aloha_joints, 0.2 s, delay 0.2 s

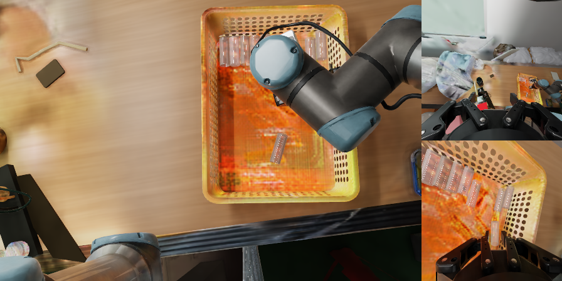R joints 125 -62 101 -121 -105 -152, 430 -7 27, 4 -29 -96, 13 -95 29, 35. L joints 0 -87 -27 -158 62 -90, 258 619 707, 47 -4 -88, 0 -100 4, 88. Camera 220 114 906, 17 12 -98, -14 -98 -15
[0.000, -1.524, -0.475, -2.752, 1.085, -1.572, 1.00, 2.178, -1.085, 1.762, -2.110, -1.833, -2.650, 0.40]

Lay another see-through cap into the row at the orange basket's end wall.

[0.000, -1.524, -0.475, -2.752, 1.085, -1.572, 1.00, 2.175, -1.078, 1.773, -2.129, -1.833, -2.651, 0.00]
